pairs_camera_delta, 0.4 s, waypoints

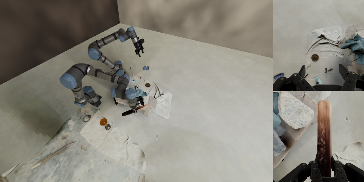R -21 193 932, 8 58 81, 33 75 -57, 33. L 67 -457 1182, 43 71 56, -50 70 -51, 88. Camera 1245, 0 -60 -80

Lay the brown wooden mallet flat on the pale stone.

R: position x=+80 y=-48 z=+76 rotation rx=+0.0 ry=+0.1 rz=-0.1 grip=-32
